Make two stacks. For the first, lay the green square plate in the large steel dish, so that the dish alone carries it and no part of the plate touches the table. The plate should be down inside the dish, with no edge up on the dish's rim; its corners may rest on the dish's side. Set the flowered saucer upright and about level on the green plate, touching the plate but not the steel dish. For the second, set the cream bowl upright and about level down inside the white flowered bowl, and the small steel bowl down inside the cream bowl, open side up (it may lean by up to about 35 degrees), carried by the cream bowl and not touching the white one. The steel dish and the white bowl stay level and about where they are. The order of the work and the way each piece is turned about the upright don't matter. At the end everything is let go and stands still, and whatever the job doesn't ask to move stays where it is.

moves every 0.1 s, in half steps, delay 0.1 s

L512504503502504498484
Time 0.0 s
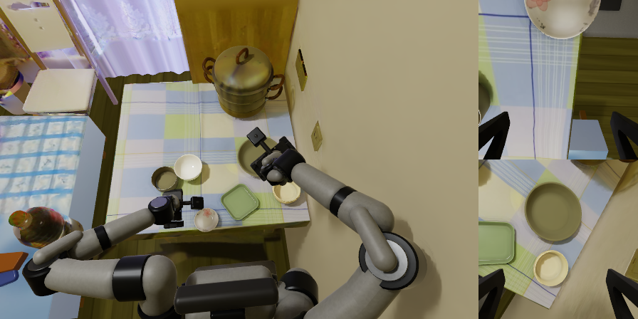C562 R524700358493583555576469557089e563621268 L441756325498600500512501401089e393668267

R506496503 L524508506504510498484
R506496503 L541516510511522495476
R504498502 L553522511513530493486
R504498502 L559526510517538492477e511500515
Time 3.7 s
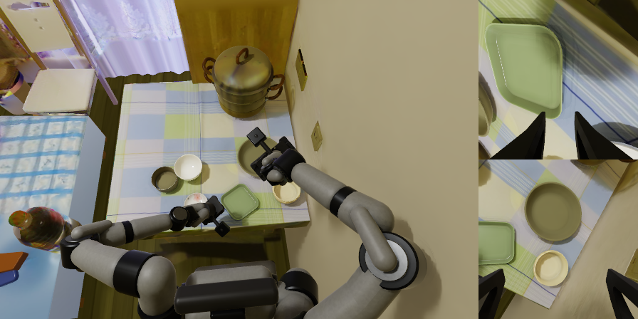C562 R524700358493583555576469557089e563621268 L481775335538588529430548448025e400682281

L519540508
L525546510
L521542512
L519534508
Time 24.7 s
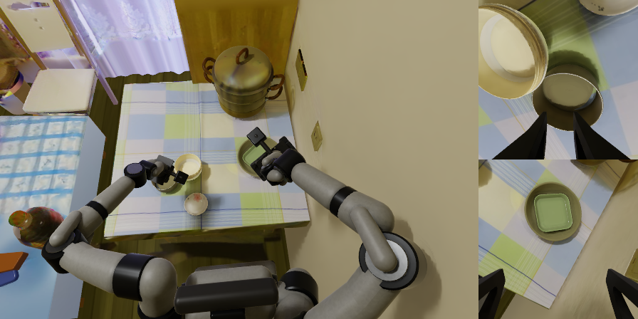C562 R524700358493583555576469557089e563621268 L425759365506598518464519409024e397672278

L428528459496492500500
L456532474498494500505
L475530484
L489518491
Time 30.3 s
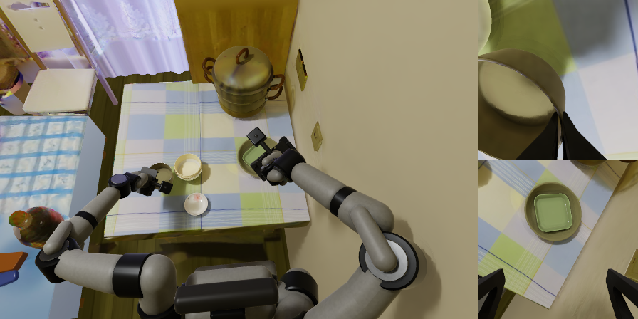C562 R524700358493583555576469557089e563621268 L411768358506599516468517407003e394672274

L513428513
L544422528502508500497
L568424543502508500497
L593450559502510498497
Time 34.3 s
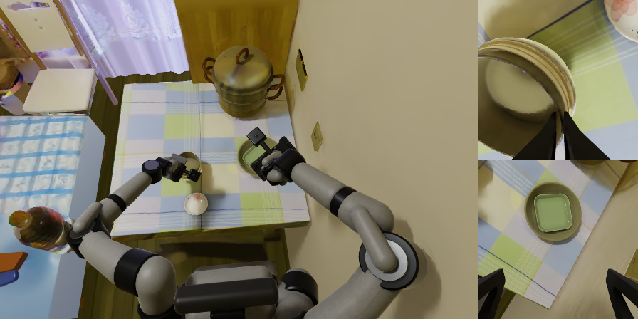C562 R524700358493583555576469557089e563621268 L437770373507598516459518410013e403682288

L501504494
L501506494
L501504494
L501504494
L501504494
L501504494
L501504494
L500504496
L500504496
L500504496
L500504496
L500504496
L500504496
hold
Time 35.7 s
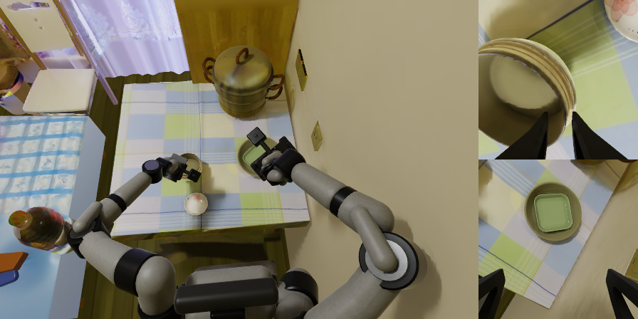C562 R524700358493583555576469557089e563621268 L437770373507598516459518410021e403682288

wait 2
L498488498
L496474496
L498454484502502500500
L494434479
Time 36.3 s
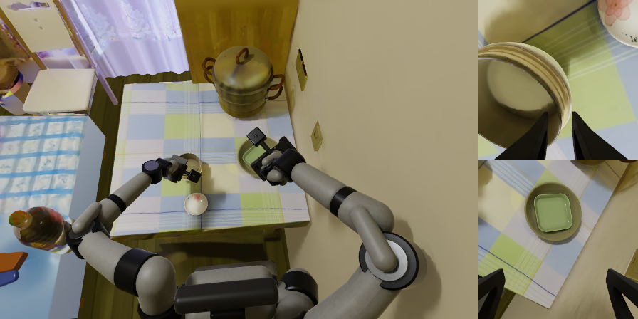C562 R524700358493583555576469557089e563621268 L438769371508599515459517410021e402680287

L495444449513502495500
L494462419519502492500
L496500395525504486500
L494522393530504485500
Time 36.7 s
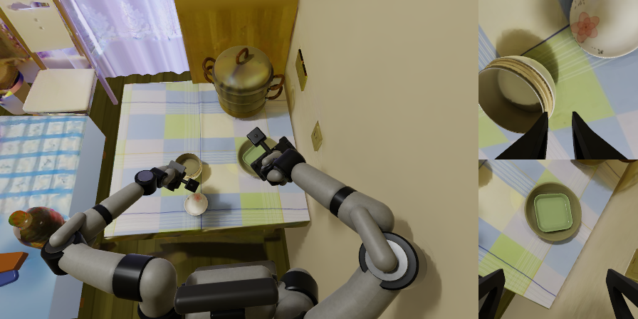C562 R524700358493583555576469557089e563621268 L440760359514596524456528415021e396671276

L498534395531504487505
L502540398529504487505
L506536416525504488505
L505534430519502490500
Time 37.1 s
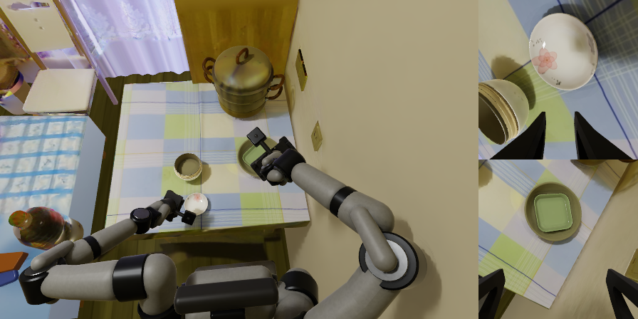C562 R524700358493583555576469557089e563621268 L441768338525587543457549424025e392668262

L508528459513502493500
L508524479508502497500
L504510496
L502500504
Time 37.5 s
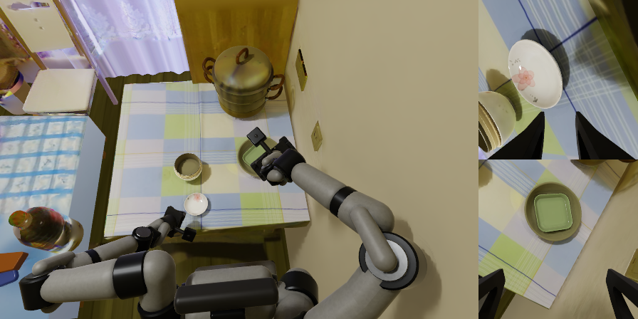C562 R524700358493583555576469557089e563621268 L443774329529583548458556429027e392670259

L497498506
L497498506
L497498506
L497496506
L497496506
L498498504
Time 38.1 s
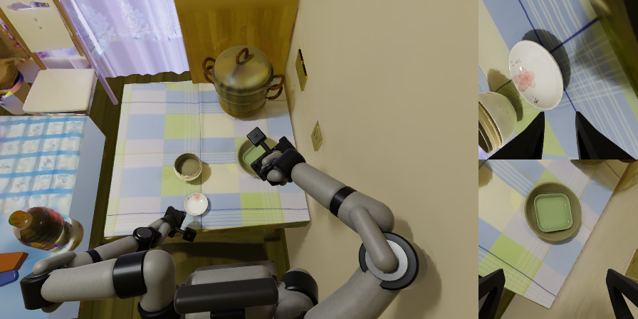C562 R524700358493583555576469557089e563621268 L443774329529582549458557429027e392671259

L498498504
L498498504
L498498504
L498498504
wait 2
L504512504
L507524509
L517538514
L522542520
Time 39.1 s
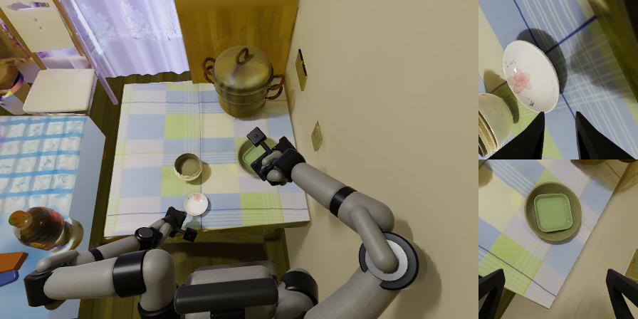C562 R524700358493583555576469557089e563621268 L443778330528582549458557429027e392674261

L520538520
L519530516
L513520515500500498491
L509514513500500498491
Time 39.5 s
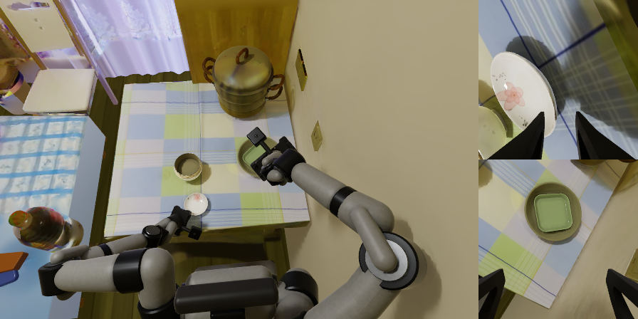C562 R524700358493583555576469557089e563621268 L446785334529582549458557429025e393681266

L505510507500500500492
L506506505
L504502502500500500483
L500500502500500500484
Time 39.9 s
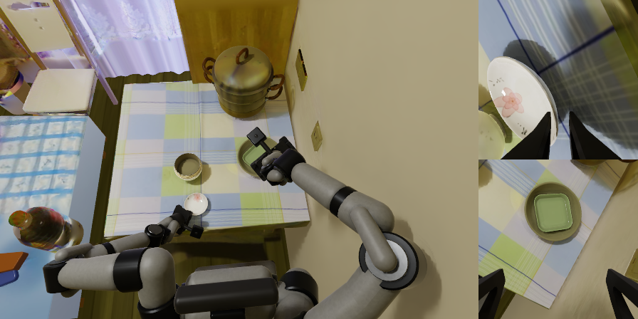C562 R524700358493583555576469557089e563621268 L448787335529582549458557429010e393683267

hold
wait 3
L500486500
L500472500
L504452502
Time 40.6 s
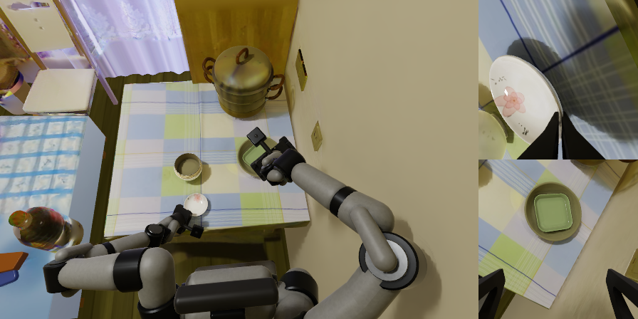C562 R524700358493583555576469557089e563621268 L448786335529582549458557430002e393682267

L511436511502500498498
L513444511
L511460509
L506480503
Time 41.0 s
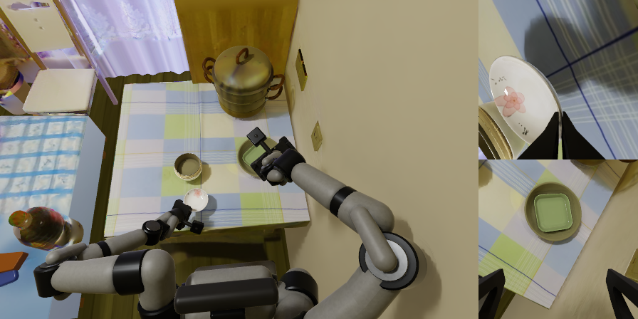C562 R524700358493583555576469557089e563621268 L449776337530581550458559431002e392677265

L504490498
L502496496
L502496498
L502494500
L502494498
L502494500
L504494500
L504494500
L504494500
L504494500
L504494498
L502496498
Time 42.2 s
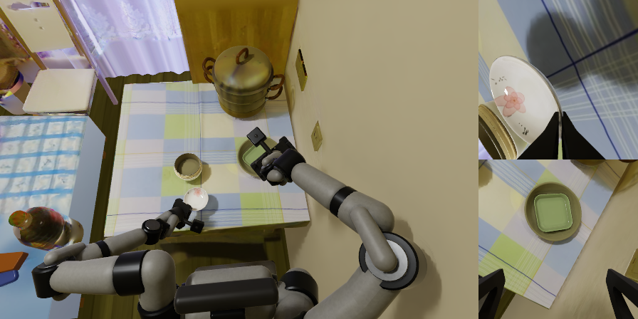C562 R524700358493583555576469557089e563621268 L450775337530581550458558430002e392676265

hold
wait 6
L513496511
L526494521
L553490539
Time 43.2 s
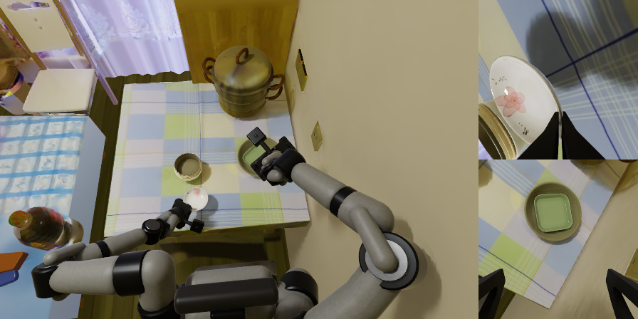C562 R524700358493583555576469557089e563621268 L450775338528582550458557429002e393676266

L571484555
L594482573502506496498
L603486582500506498498
L608488589
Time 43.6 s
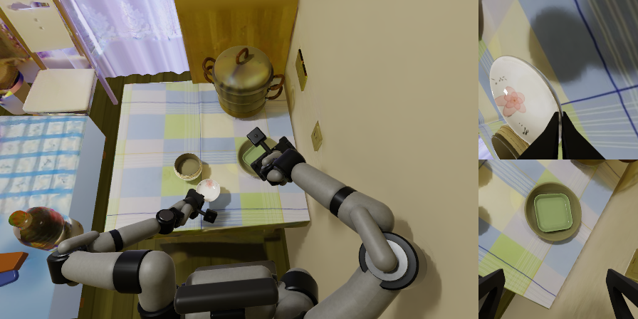C562 R524700358493583555576469557089e563621268 L464773348530582549458557430002e396683275

L612488589500504498498
L616490587498506496498
L614492587498506498498
L617492585498506498498
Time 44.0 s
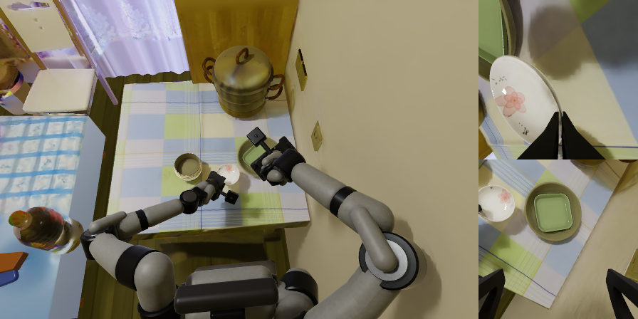C562 R524700358493583555576469557089e563621268 L484771366531583547456556430002e408694290

L621492584498506498498
L621492584498506496498
L621496580498506496498
L604510566498506496498
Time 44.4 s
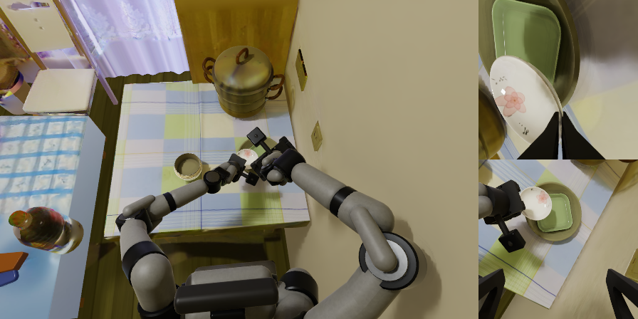C562 R524700358493583555576469557089e563621268 L504770384532583545455555430002e426701303

L590520551
L554542523
L526556504
L510554497
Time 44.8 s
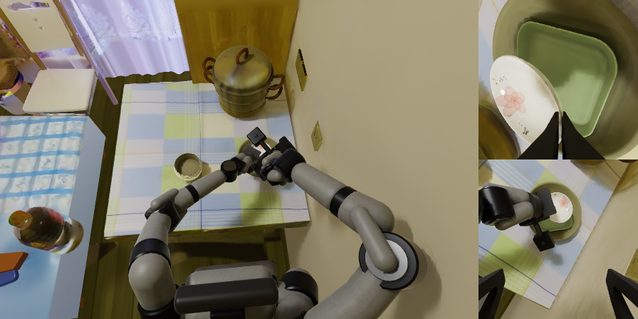C562 R524700358493583555576469557089e563621268 L517775393533583544454555430002e442705309

L502544500
L510524501
L516512502
L512504501502502498515
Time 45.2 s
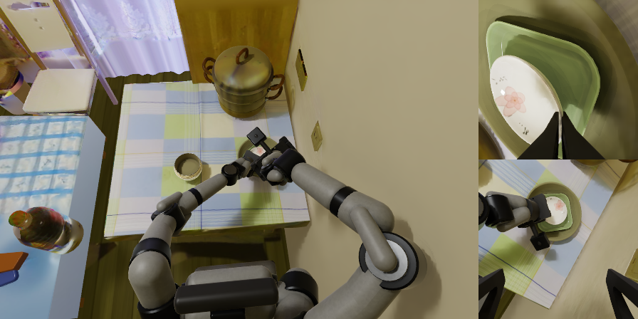C562 R524700358493583555576469557089e563621268 L517784392533584543454554430002e446708308

L506502501502500498515
L506500501502500498512
L504502500
L504502500
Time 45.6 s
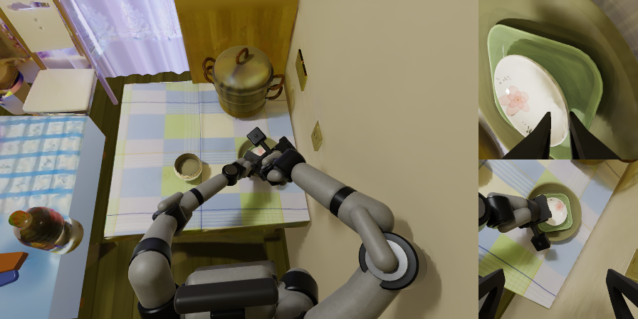C562 R524700358493583555576469557089e563621268 L517784392533584544454555430016e446708308

L504502498
L504502498
L504502500
L504502500
L504502500
L504502498
L504502498
L504502500
L504502500
L504504500
L504502498
L506502499
L504502498
L504502500
L504502500
L504504498
L506502499
L504502498
L504502498
L504504500
L504502500
L506502499
L506502499
L506502499
L506502499
L504500498
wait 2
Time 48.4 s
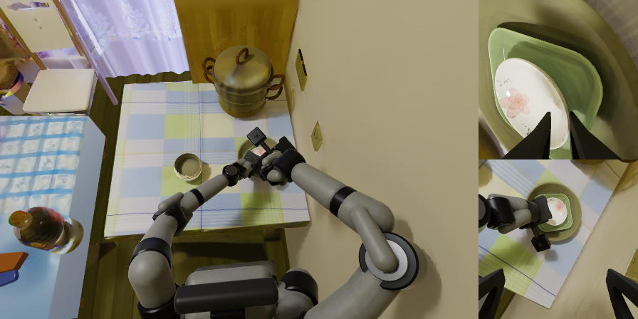C562 R524700358493583555576469557089e563621268 L518784392534583544454555430016e446709308

hold
L494490495
L491480489
L484464482
L474452481
L470438481
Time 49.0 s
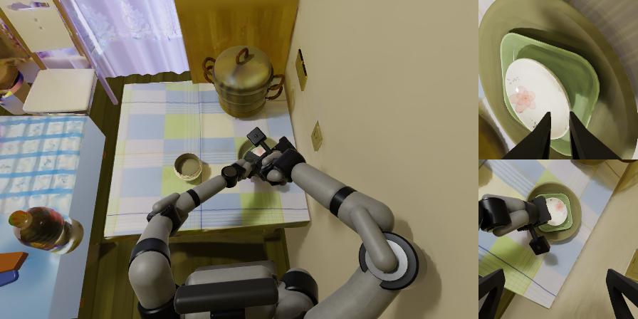C562 R524700358493583555576469557089e563621268 L517778389535582544455557431016e441707307

L466434477
L472450479
L475468488
L485488493
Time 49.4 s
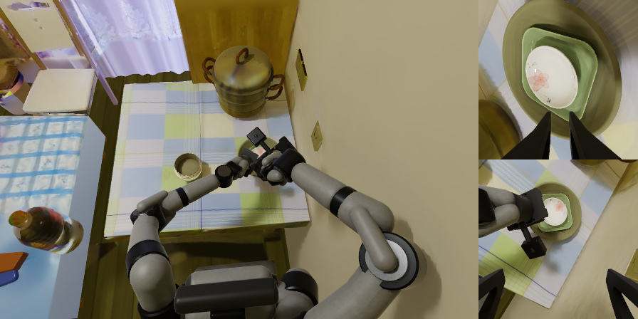C562 R524700358493583555576469557089e563621268 L514766386535582545455557431016e432702306

L491500493
L494502495
L496502496
L496502498
L496502496
L496502496
L496502498
L496502496
L496502496
L496502496
L496502496
L496502498
